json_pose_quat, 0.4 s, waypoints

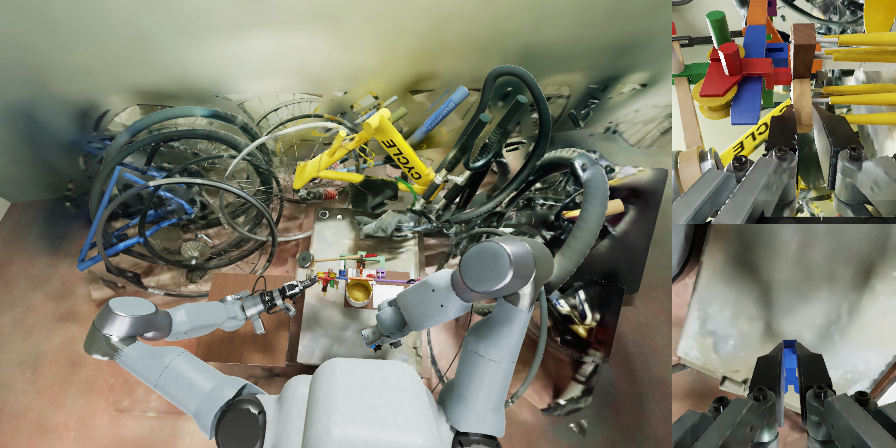R 220 -130 70, -4 -10 -99, 89 44 -8, 9. L 383 125 176, 44 -90 2, 3 0 -100, 12. Camera 79 34 1187, 46 3 -89, 5 -100 -1
{"right": {"position": [0.220, -0.130, 0.070], "rotation": [0.009, 0.526, 0.848, -0.055], "gripper": 0.009}, "left": {"position": [0.383, 0.125, 0.176], "rotation": [0.169, -0.149, 0.686, -0.692], "gripper": 0.012}}

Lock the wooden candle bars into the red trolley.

{"right": {"position": [0.238, -0.102, 0.089], "rotation": [0.022, 0.337, 0.941, -0.025], "gripper": 0.000}, "left": {"rotation": [0.170, -0.149, 0.685, -0.693], "gripper": 0.000}}
